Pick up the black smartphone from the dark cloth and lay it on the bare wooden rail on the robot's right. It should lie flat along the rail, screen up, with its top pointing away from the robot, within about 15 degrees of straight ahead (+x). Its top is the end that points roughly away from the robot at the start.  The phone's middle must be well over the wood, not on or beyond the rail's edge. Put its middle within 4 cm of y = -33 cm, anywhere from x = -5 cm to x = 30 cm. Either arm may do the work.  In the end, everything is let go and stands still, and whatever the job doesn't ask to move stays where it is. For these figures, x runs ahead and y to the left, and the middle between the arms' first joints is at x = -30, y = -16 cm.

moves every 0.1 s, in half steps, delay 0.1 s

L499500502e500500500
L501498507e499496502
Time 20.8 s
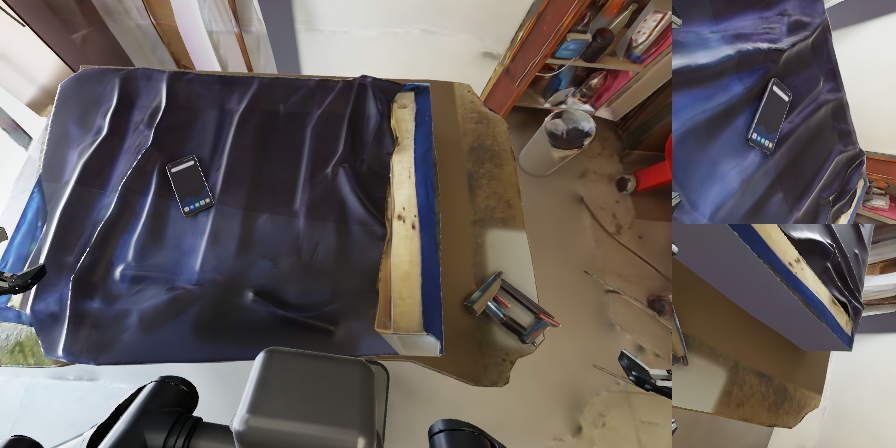C569 R628649258468559575593502537107e606667173 L363647296548556567581500442107e363661201

L503496514502500501500e496492505
L504496521504500501500e495490507
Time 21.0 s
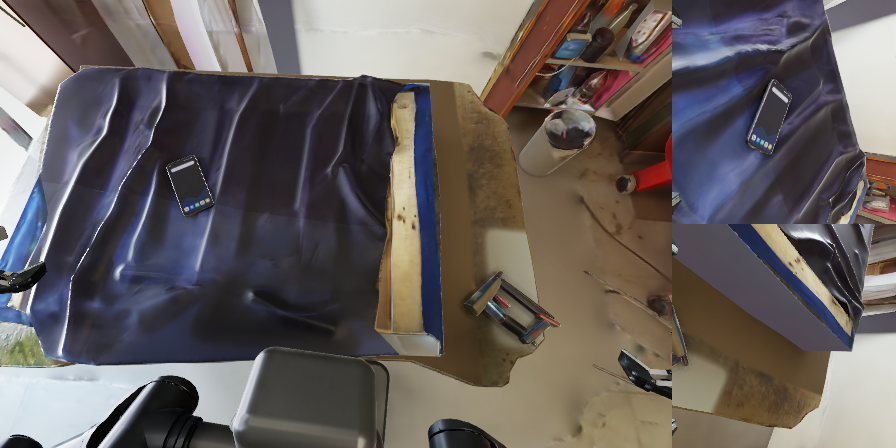C569 R628649258468559575593502537107e606667173 L363647297547556568582501442107e363660201

L504494527503500503500e493486508
L508494533503500503500e491480511
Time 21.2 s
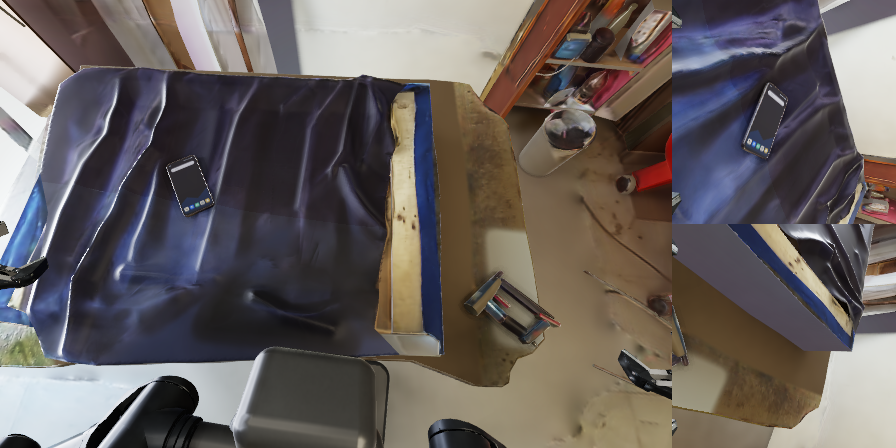C569 R628649258468559575593502537107e606667173 L364646299546556569582503443107e363659202

L510492539504500501500e490478513
L512490544506500502500e490476515
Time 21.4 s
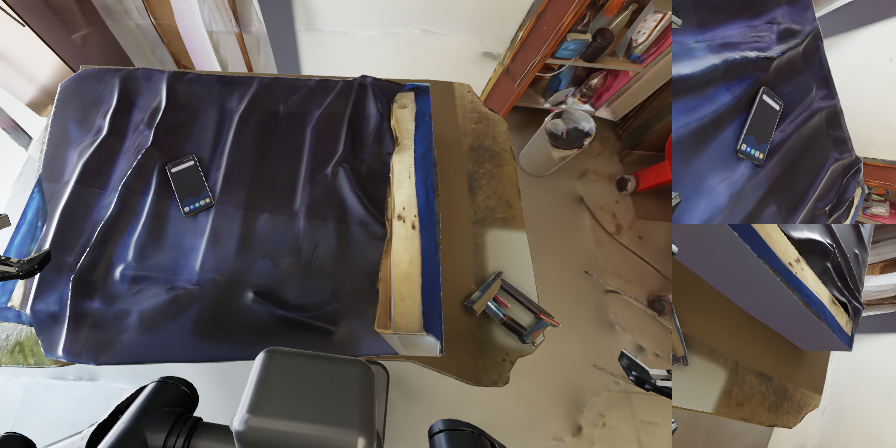C569 R628649258468559575593502537107e606667173 L364646303545555570582505443107e362657203

L514488551506500502500e490474520
L517488554506498502500e488472523
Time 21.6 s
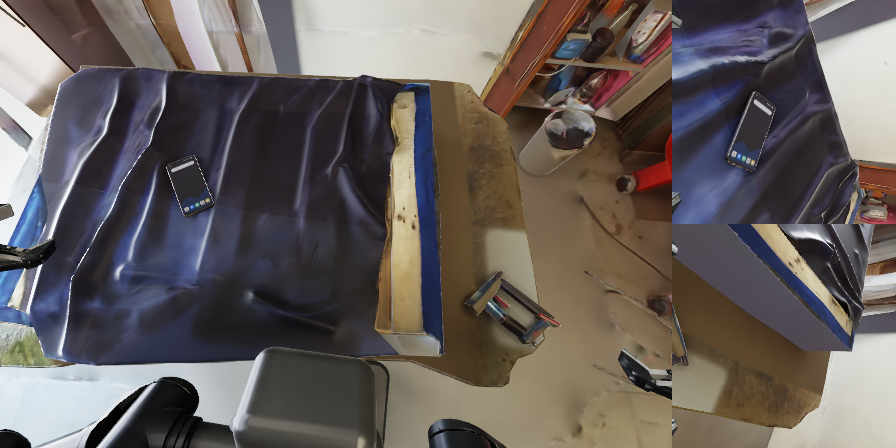C569 R628649258468559575593502537107e606667173 L366644308545554572582507444107e361655205

L522488558506498500500e490470524
L527490562507498499500e490470526
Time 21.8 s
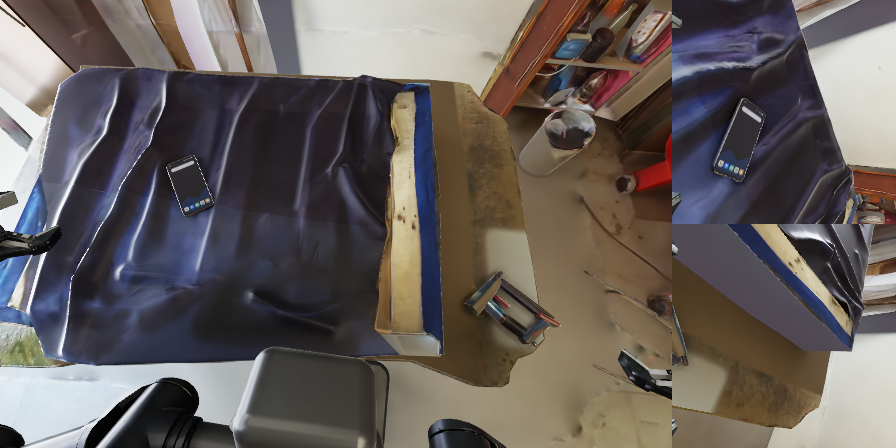C569 R628649258468559575593502537107e606667173 L367643314543552574583509445107e359652207

L528490565505496498500e490468530
L529492566505494498500e491468533
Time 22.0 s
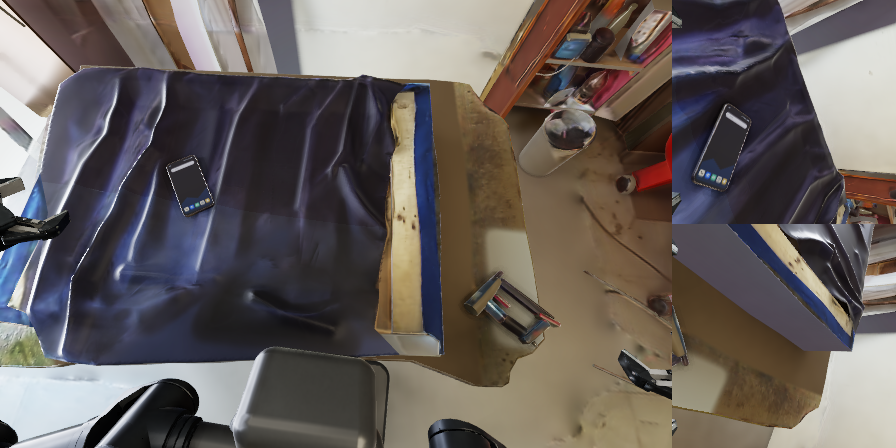C569 R628649258468559575593502537107e606667173 L370641321542550576584510447107e358649210

L532492569506492496500e492470536
L534492570505492493500e493470538
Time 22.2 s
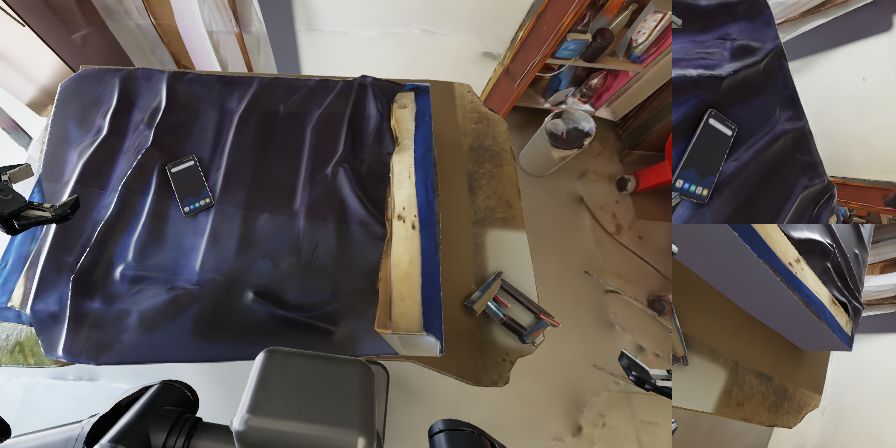C569 R628649258468559575593502537107e606667173 L373640328540547578586511450107e358646213

L537496569503490493500e496470542
L537502569501488492500e497472544
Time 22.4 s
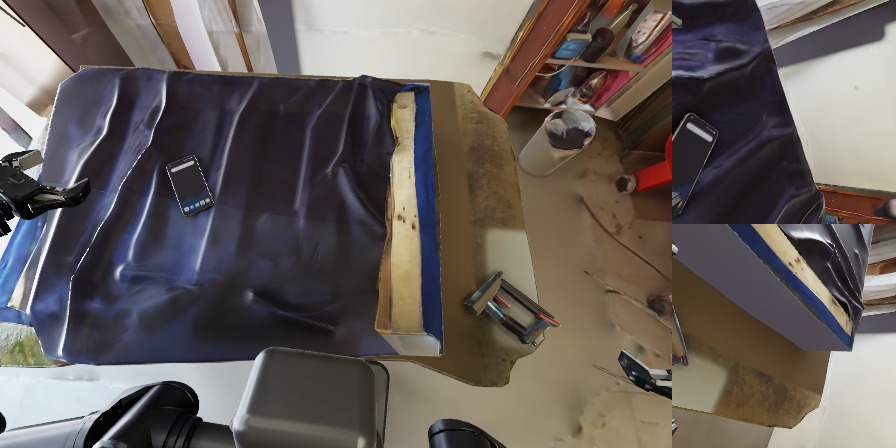C569 R628649258468559575593502537107e606667173 L376639336538544581588510453107e357643217

L538506567498486488500e498472547
L536512566496484488500e502474548
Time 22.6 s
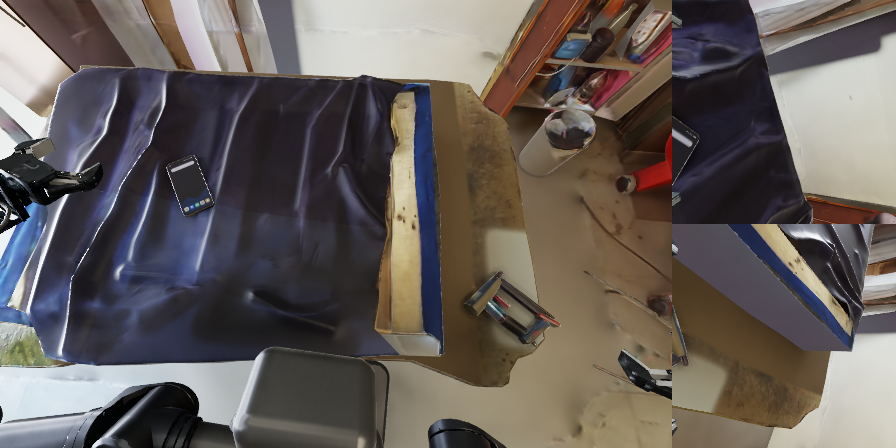C569 R628649258468559575593502537107e606667173 L380639343535542583591507458107e357640222

L535516564496484488500e504478549
L534520559493482486500e506482550
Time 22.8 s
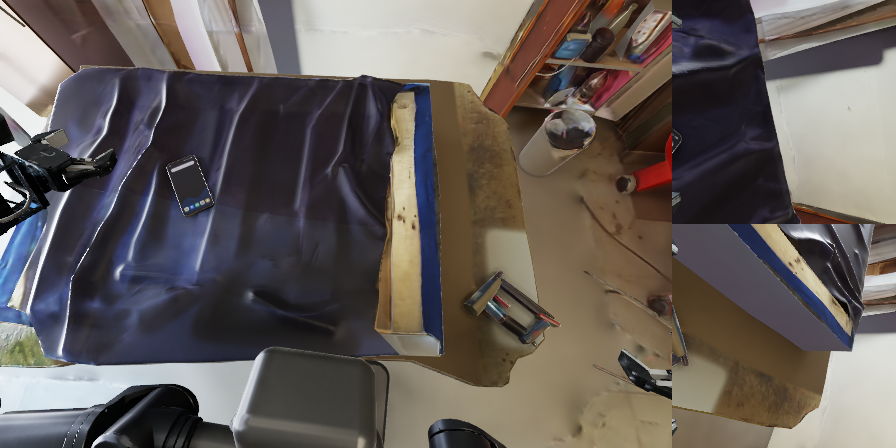C569 R628649258468559575593502537107e606667173 L385640352531541586594501466107e357637228

L531532556488478487500e507484552
L531536551487478488500e509486551
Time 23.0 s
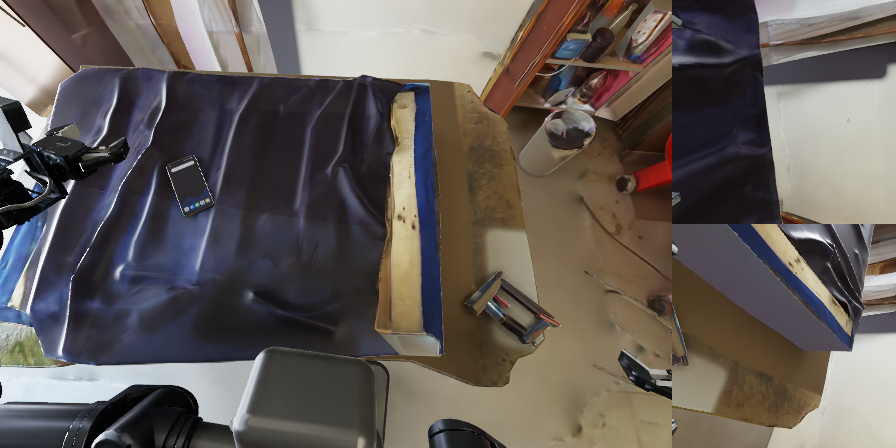C569 R628649258468559575593502537107e606667173 L387642356527542586596497472107e358636232

L530546544483478489500e512488550
L526552536480476490500e514492551
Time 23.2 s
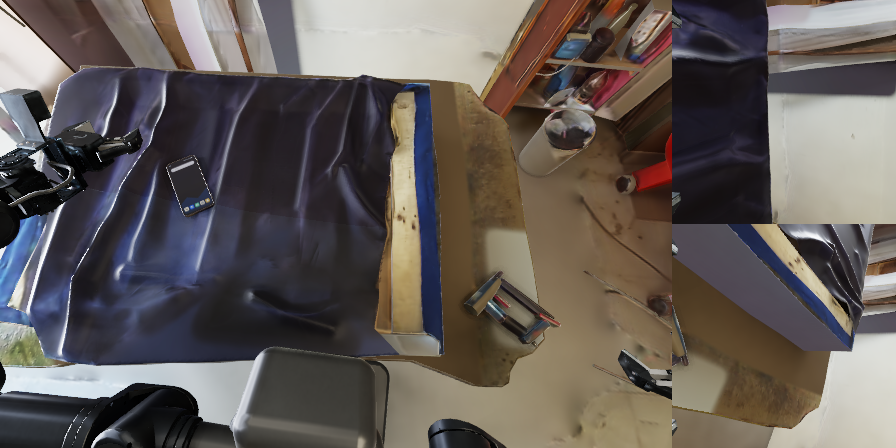C569 R628649258468559575593502537107e606667173 L390645361521546586598491481107e359634237

L524558531478474491500e515494549
L525564523476476490500e517498550
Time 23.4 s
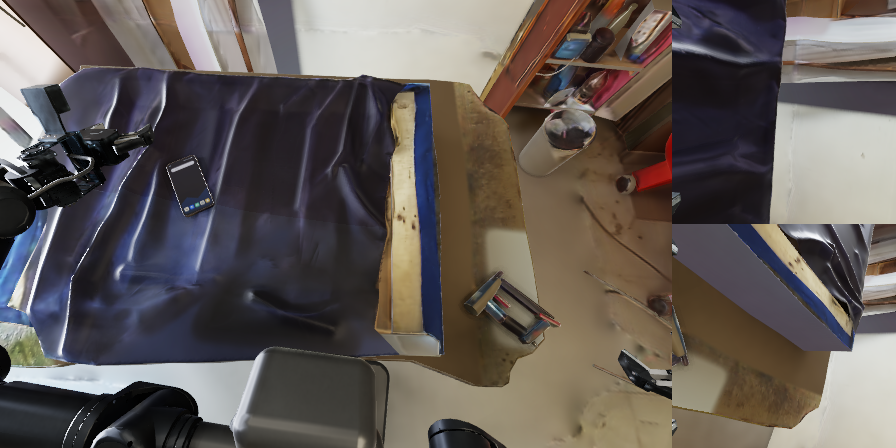C569 R628649258468559575593502537107e606667173 L392650365514551585599487491107e360633242

L526568515473476491500e517502548
L523570507472476495500e518504546
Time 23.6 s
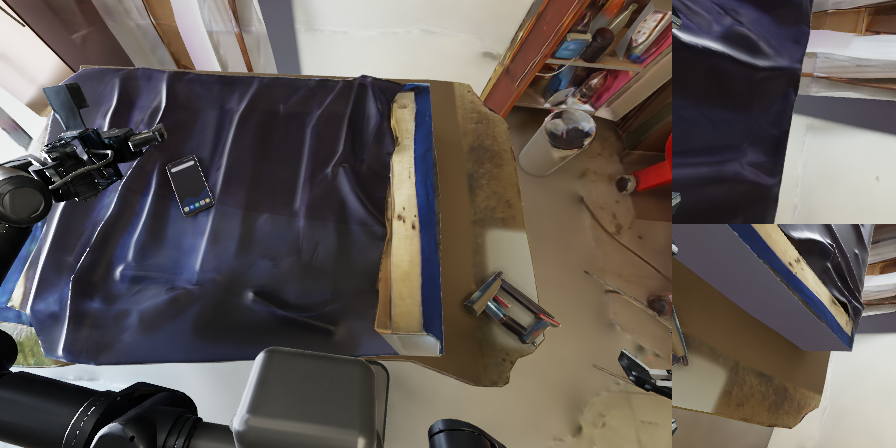C569 R628649258468559575593502537107e606667173 L395659367506560579598483505107e362633249

L523570501472478495500e519506544
L522570494469480496500e518508540
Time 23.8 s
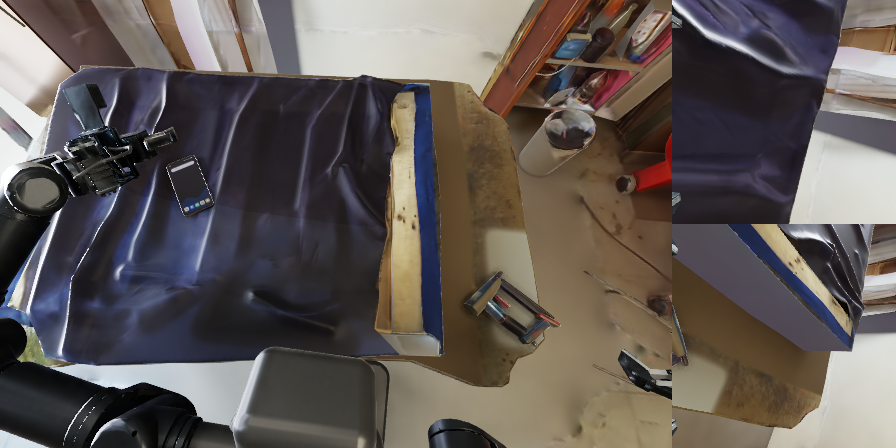C569 R628649258468559575593502537107e606667173 L396664367502566575598483513107e364634252

L520568487468482498500e519508538
L522562483470482499500e519510533
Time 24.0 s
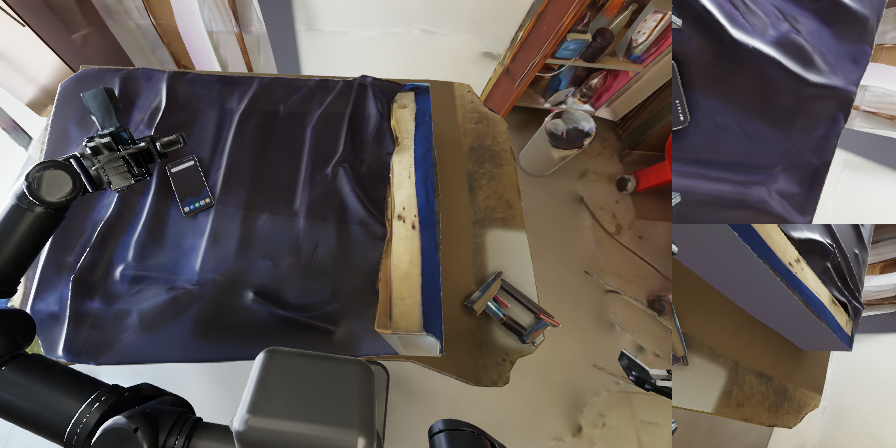C569 R628649258468559575593502537107e606667173 L398671366497575567596484522107e366634256

L520560478470484499500e518512531
L521556476472486500500e517512528
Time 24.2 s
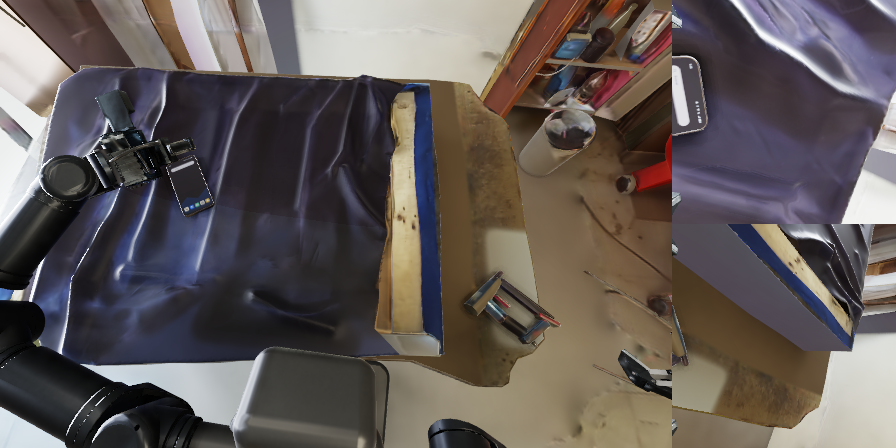C569 R628649258468559575593502537107e606667173 L400677364493581558594487530107e368635259

L517550474473488502500e516510524
L518544473475490503500e515510521
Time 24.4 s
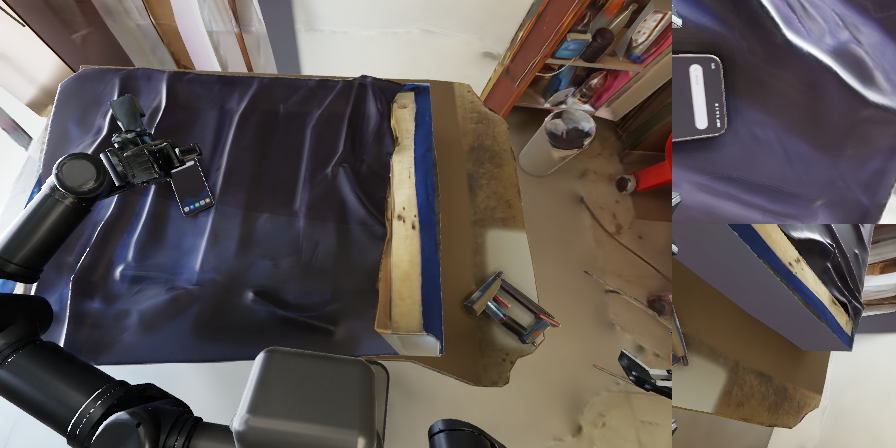C569 R628649258468559575593502537107e606667173 L402683361490587549593491536107e369636262

L514538476478490502500e512510518
L513532477482494501500e511508515
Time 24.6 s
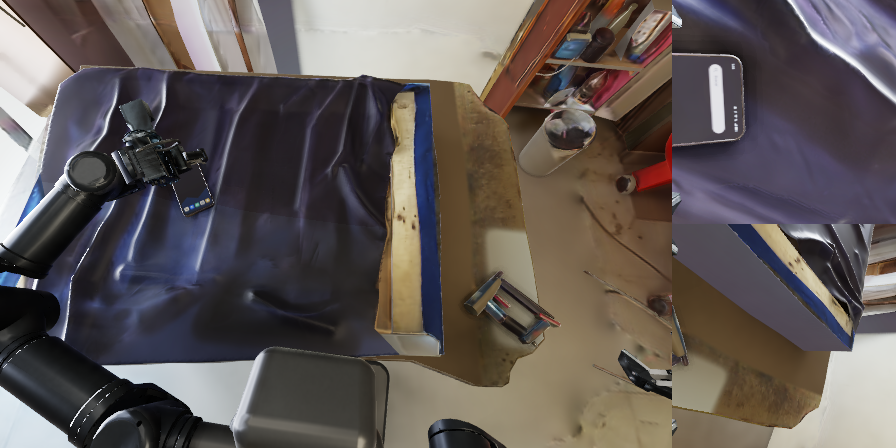C569 R628649258468559575593502537107e606667173 L404688357486591539591496541107e371638265

L509524482485496500500e509506510
L508518486489496500500e507506509
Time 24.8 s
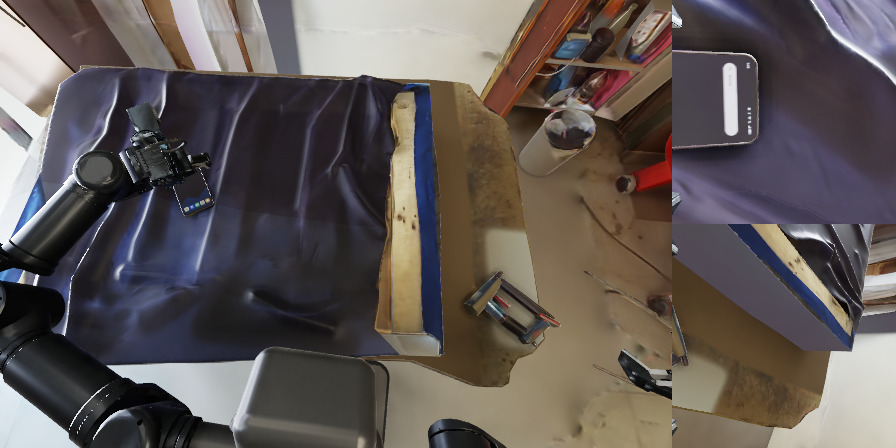C569 R628649258468559575593502537107e606667173 L404689356486593535591498542107e372638266

L506510491494496500500e505504504
L504504495e501500503
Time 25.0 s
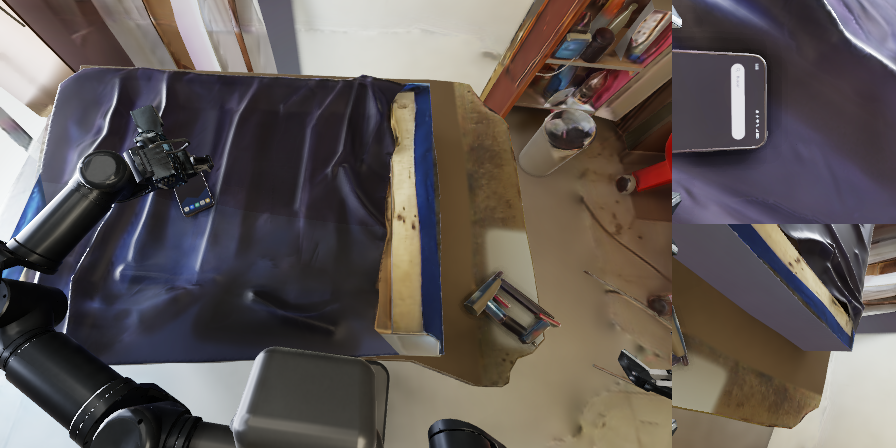C569 R628649258468559575593502537107e606667173 L405691355485594531590500544107e373639267

hold
hold
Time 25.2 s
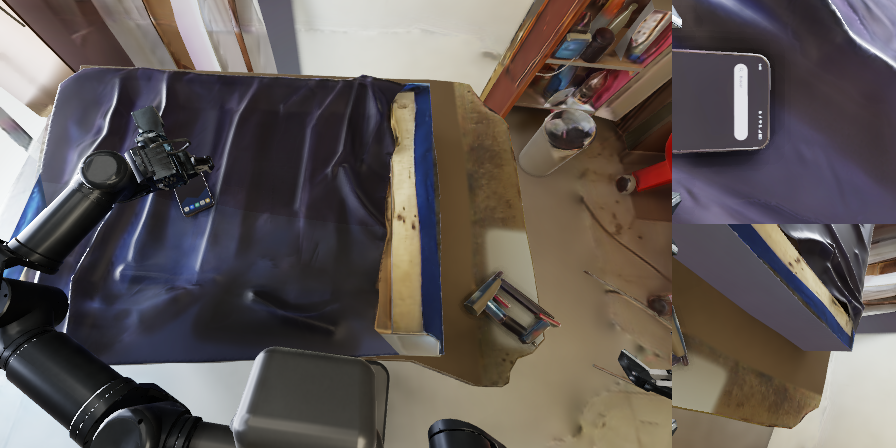C569 R628649258468559575593502537107e606667173 L405691355485594531590500544107e373639267

hold
hold
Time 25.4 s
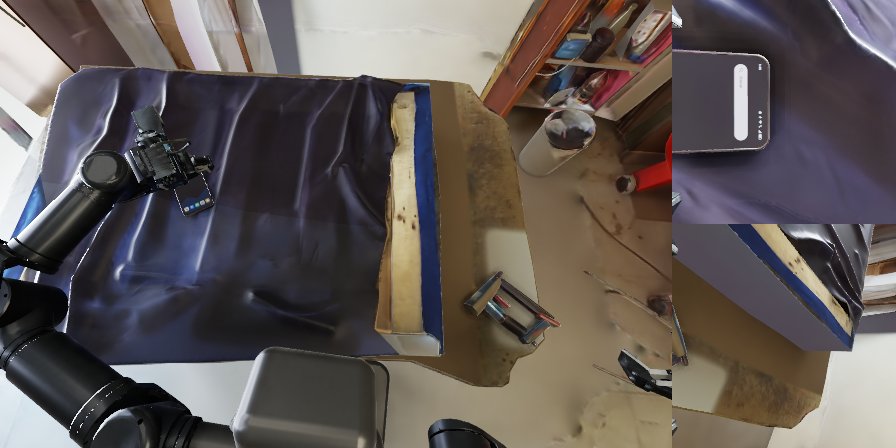C569 R628649258468559575593502537107e606667173 L405691354485594531590500544107e373639267

hold
hold
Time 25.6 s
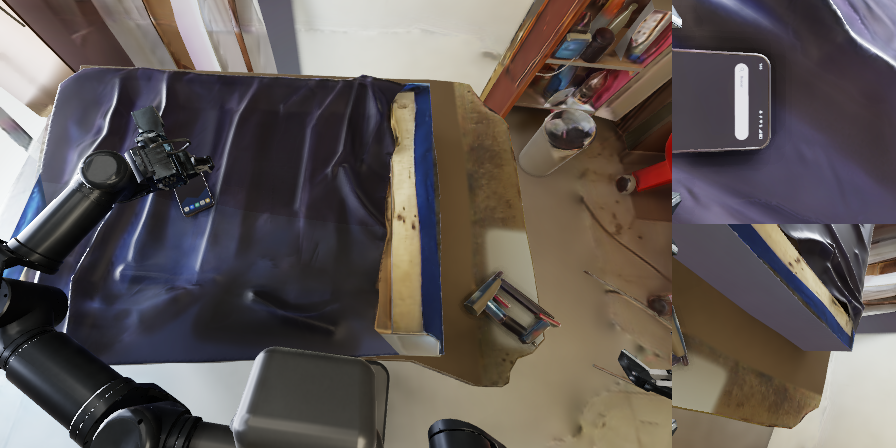C569 R628649258468559575593502537107e606667173 L405691354485594531590500544107e373639267

L501502498
L499506497
L498506495
L496508494
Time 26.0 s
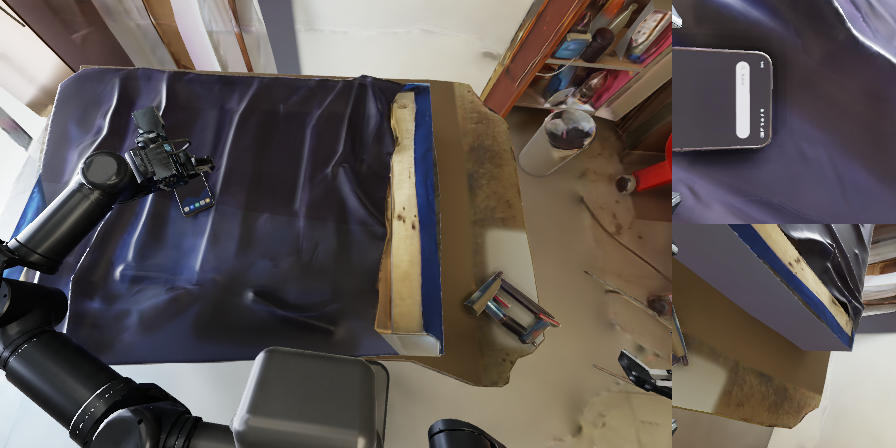C569 R628649258468559575593502537107e606667173 L405692354485594531590500544107e372639266

L497508497
L495508496
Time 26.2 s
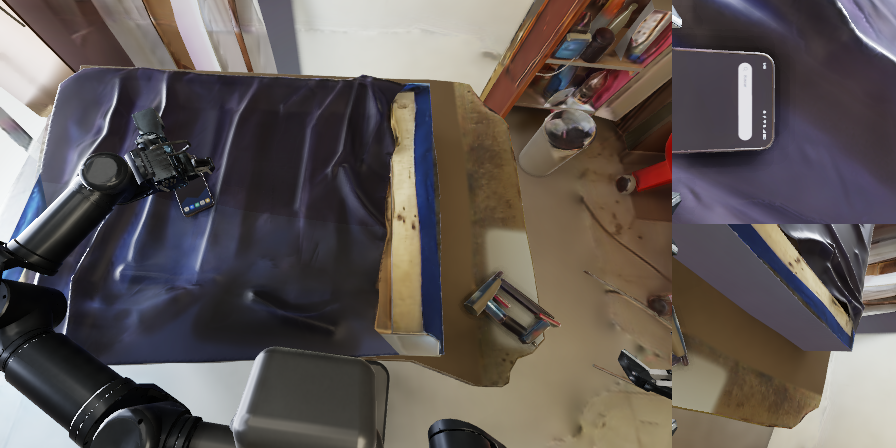C569 R628649258468559575593502537107e606667173 L405692354486594531590499544107e372639266

L495506496
L494506498e497488497
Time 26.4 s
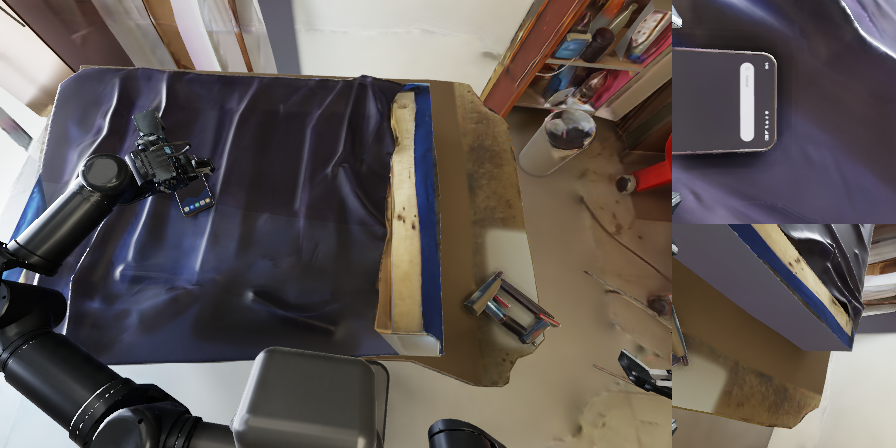C569 R628649258468559575593502537107e606667173 L405693353486594530590499544107e372639266

L494508498e497486497
L495502496
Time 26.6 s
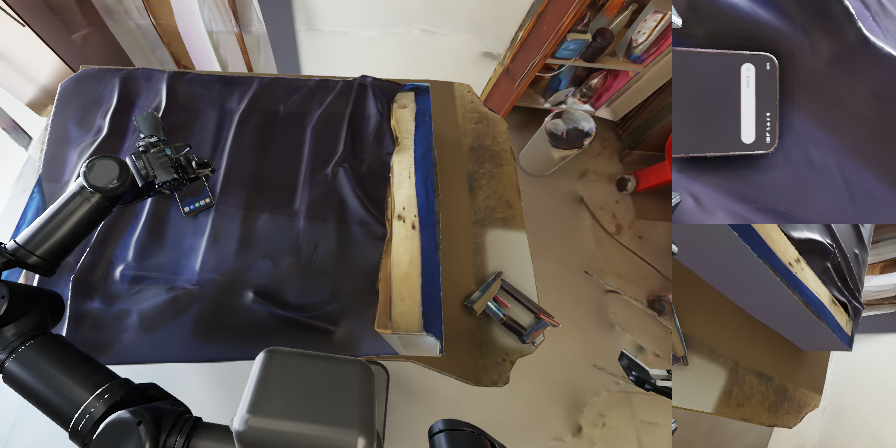C569 R628649258468559575593502537107e606667173 L405694353485594531590500544107e372638265

L498504495
L498504495
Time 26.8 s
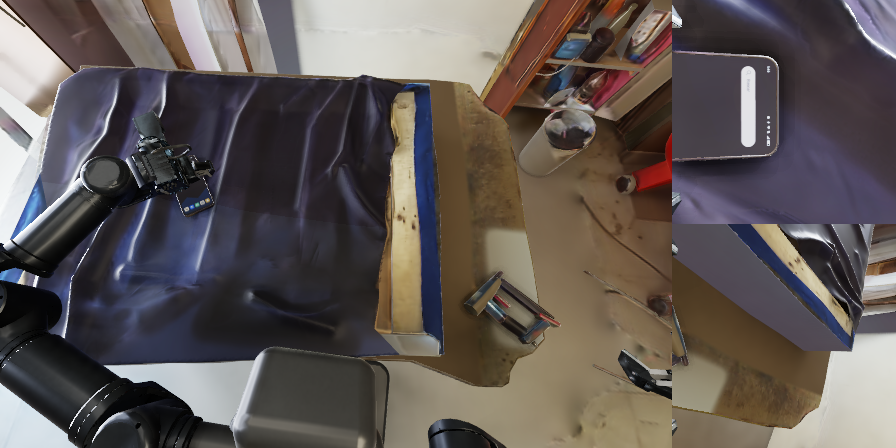C569 R628649258468559575593502537107e606667173 L405694353485594531590500544107e371637265

L497506497
L496504499
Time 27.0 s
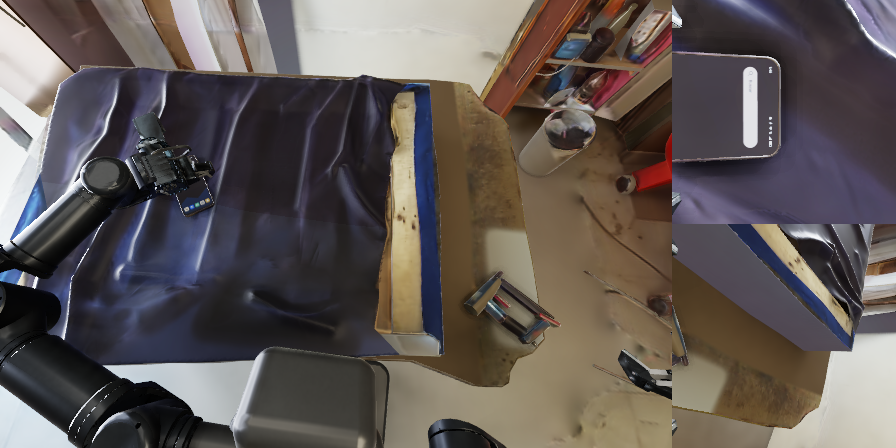C569 R628649258468559575593502537107e606667173 L405694352485594531590500544107e371637265

L496504499
hold
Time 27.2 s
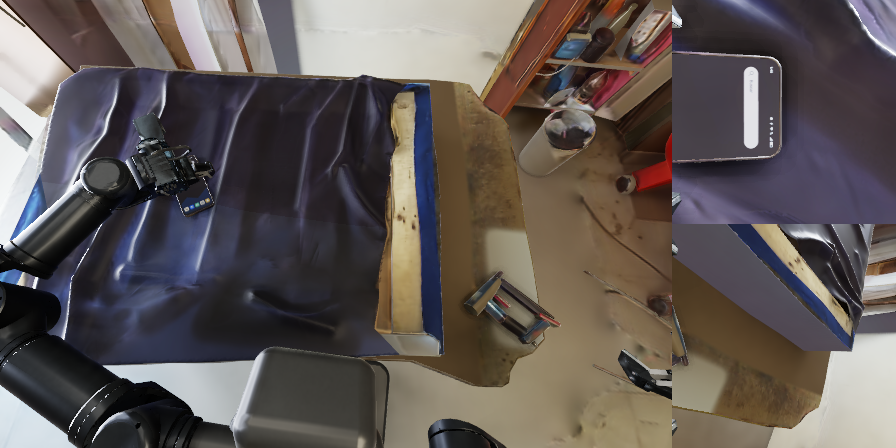C569 R628649258468559575593502537107e606667173 L405695352486594531590499544107e371637265

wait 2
L498502499499500502460
L498500499499500502460
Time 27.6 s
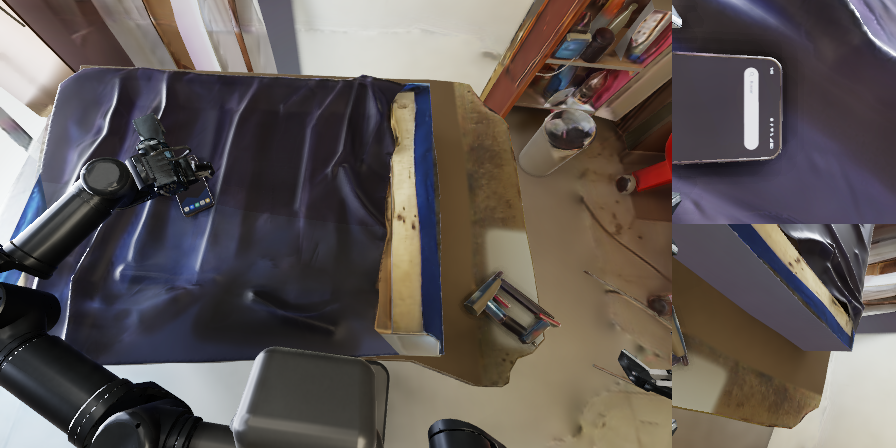C569 R628649258468559575593502537107e606667173 L405695352486594531590499544103e371637265

L498500499500500500460
L499500502500500500460
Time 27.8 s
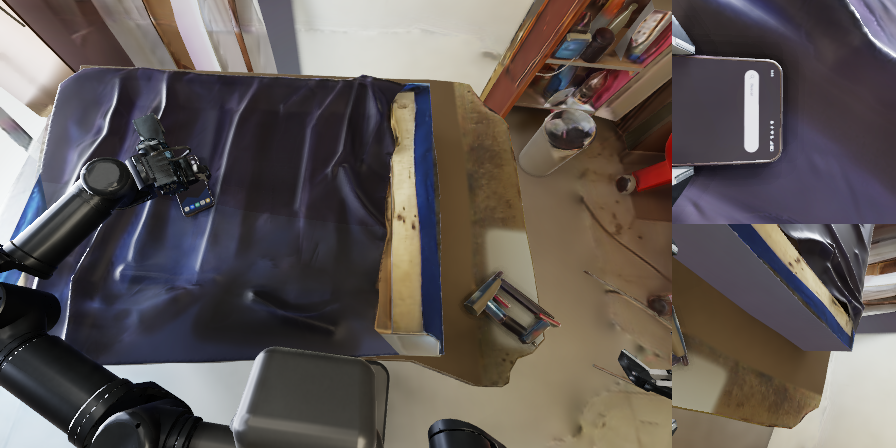C569 R628649258468559575593502537107e606667173 L404695352485594530590500544081e371637265

L499500502500500500460
L500500500500500500460
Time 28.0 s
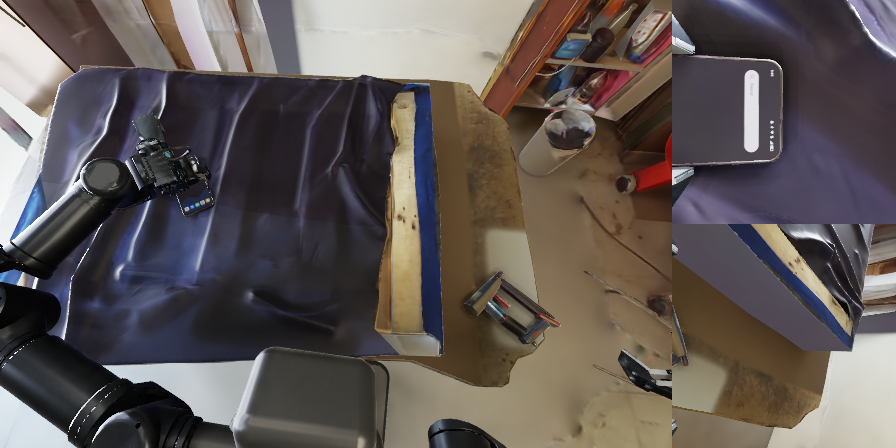C569 R628649258468559575593502537107e606667173 L404695352485594530590500544081e371637265

L500476500
L500454500
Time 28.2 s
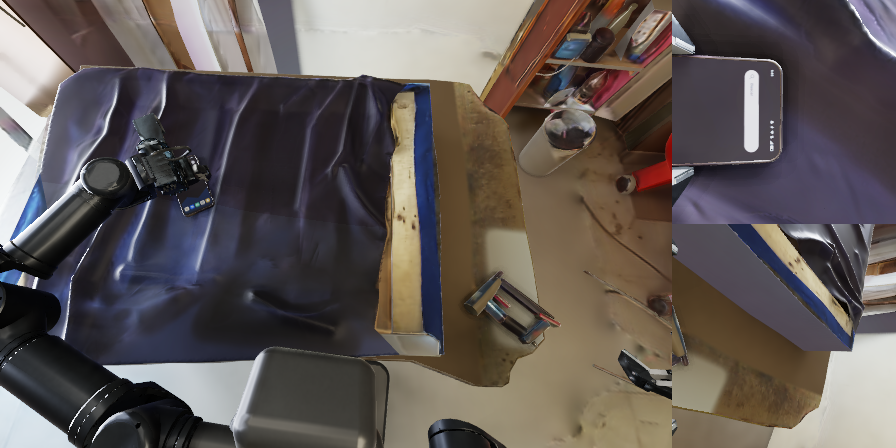C569 R628649258468559575593502537107e606667173 L404694352485594530590500544081e371637265

L511416504503512499490
L518394503503526499490
